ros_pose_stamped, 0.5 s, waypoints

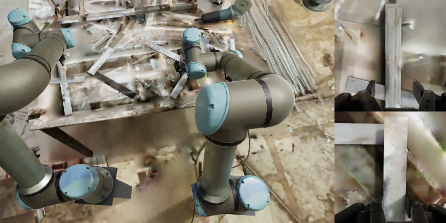R 563 -67 37, 1 0 -100, -45 -89 0, 36. L 561 602 80, 0 0 -100, 37 -93 0, 64. Camera -47 -3 1017, 38 2 -92, 6 -100 1
right_pose: {position: {x: 0.5626, y: -0.0668, z: 0.0372}, orientation: {x: -0.973, y: 0.231, z: -0.005, w: 0.001}}
right_gripper: {position: 0.0362}
left_pose: {position: {x: 0.5613, y: 0.6020, z: 0.0805}, orientation: {x: -0.983, y: -0.186, z: 0.002, w: 0.001}}
left_gripper: {position: 0.0645}

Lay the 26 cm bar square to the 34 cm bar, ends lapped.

right_pose: {position: {x: 0.5612, y: -0.0669, z: 0.0170}, orientation: {x: -0.973, y: 0.231, z: -0.011, w: -0.001}}
right_gripper: {position: 0.0000}
left_pose: {position: {x: 0.5174, y: 0.5841, z: 0.0232}, orientation: {x: -0.983, y: -0.185, z: -0.001, w: 0.002}}
left_gripper: {position: 0.0638}
